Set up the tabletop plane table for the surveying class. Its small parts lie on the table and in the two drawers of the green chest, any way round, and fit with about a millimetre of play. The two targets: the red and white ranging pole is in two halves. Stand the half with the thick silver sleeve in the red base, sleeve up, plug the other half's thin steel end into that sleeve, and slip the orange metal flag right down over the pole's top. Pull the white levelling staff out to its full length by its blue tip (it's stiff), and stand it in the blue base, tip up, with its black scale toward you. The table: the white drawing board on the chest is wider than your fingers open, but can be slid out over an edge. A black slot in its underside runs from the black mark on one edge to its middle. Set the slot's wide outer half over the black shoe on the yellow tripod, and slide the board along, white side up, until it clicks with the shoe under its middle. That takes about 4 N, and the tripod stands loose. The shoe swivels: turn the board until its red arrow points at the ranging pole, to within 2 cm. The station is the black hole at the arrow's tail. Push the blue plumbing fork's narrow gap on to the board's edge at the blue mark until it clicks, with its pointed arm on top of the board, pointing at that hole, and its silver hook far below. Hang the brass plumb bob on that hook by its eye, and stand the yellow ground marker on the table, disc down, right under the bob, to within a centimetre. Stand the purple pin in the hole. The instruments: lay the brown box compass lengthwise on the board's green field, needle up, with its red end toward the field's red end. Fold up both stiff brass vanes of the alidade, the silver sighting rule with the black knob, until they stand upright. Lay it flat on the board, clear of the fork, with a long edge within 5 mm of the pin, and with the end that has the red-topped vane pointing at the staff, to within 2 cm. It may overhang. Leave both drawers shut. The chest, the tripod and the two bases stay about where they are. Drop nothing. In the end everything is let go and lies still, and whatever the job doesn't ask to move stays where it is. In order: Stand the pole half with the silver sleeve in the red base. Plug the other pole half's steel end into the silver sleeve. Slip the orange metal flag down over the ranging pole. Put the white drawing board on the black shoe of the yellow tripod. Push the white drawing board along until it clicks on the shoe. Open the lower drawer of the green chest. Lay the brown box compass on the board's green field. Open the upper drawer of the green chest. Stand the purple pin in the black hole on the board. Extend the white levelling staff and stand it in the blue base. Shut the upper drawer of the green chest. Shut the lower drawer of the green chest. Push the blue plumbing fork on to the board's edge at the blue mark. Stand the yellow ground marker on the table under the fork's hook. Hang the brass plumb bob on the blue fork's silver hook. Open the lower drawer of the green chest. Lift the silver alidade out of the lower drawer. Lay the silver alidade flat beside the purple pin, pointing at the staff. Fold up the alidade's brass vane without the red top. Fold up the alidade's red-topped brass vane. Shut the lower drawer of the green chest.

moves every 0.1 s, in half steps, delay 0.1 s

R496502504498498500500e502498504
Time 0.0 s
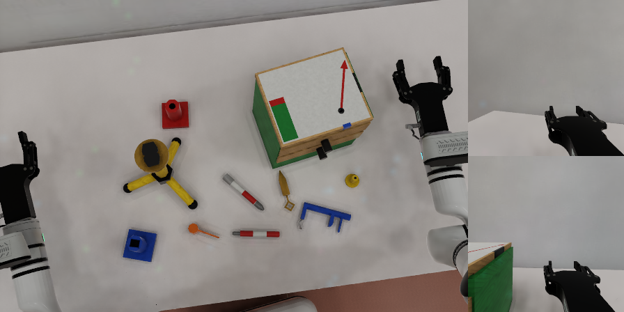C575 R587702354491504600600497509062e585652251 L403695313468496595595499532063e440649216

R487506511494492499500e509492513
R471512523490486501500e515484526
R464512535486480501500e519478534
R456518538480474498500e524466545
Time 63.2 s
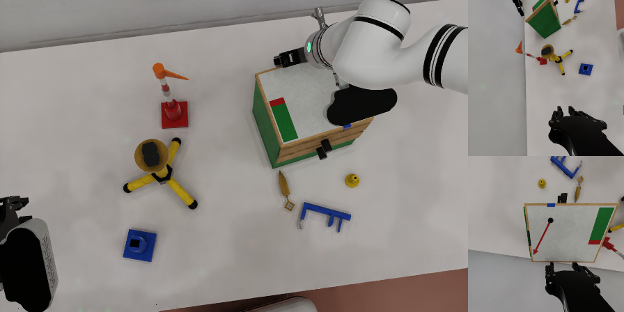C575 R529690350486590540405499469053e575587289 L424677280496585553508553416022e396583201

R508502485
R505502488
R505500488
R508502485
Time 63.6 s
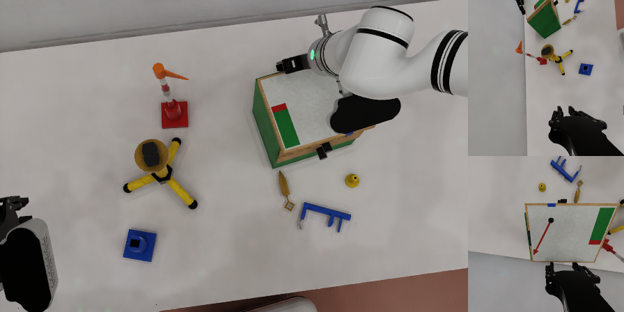C575 R530690347486590540405499469053e577585288 L424677280496585553508553416022e396583201

R508502485
R507502487
R505500492
R502502496
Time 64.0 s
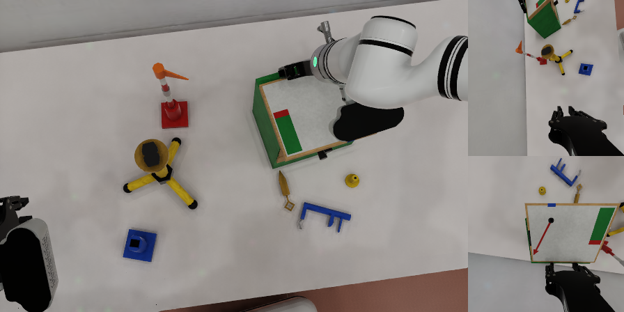C575 R531690345486591540405499469053e578584288 L424677280496585553508553416022e396583201

hold
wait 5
R500490500
R500478502
R500462504502502502500
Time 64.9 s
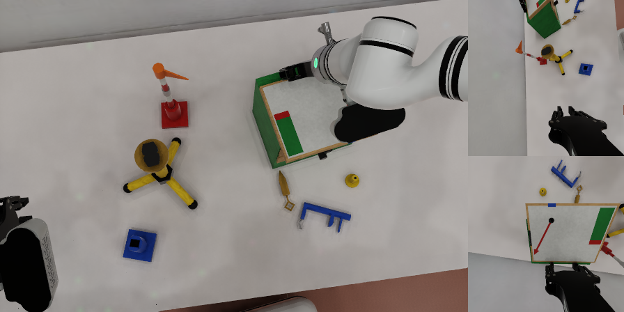C575 R531689344486591540405500468053e579582288 L424677280496585553508553416022e396583201

R499454506504504504500
R502462496507510515500
R503474486512518523500
R510482481513518526500
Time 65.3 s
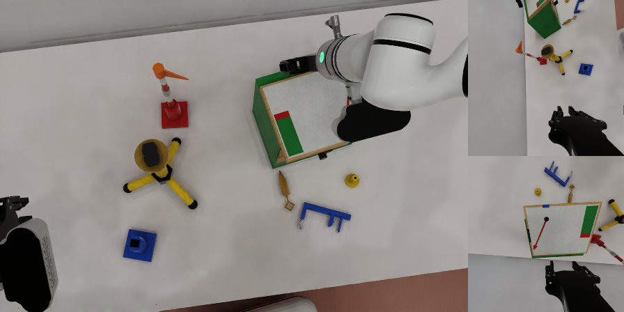C575 R531682343481587545403491477053e584578286 L424677280496585553508553416022e396583201

R508482479515514528500
R512484477515514528500
R515488475513516526500
R518492478513520526500
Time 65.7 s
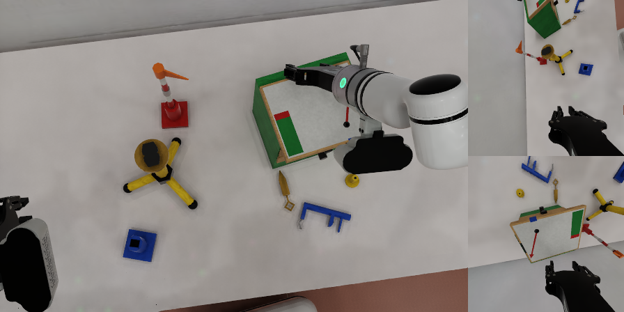C575 R531679337470577556405471488053e596582283 L424677280496585553508553416022e396583201

R519494476513520526500
R519496470513518528500
R515496467513518528500
R515498467511520527500
